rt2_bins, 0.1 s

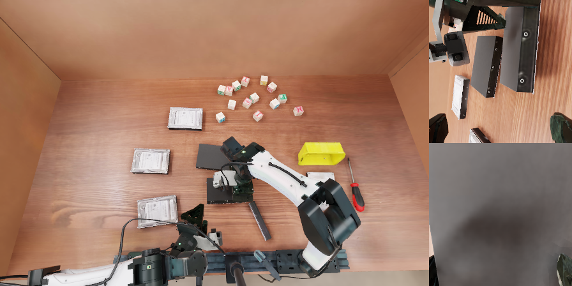R 237 -29 51, -20 10 -97, 98 5 -20, 86. L 142 96 122, 78 -39 -49, -56 -9 -82, 71. Camera 74 56 881, 38 0 -92, -1 -100 0

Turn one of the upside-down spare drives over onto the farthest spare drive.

0 130 129 129 128 133 128 21 133 121 125 127 127 128 58
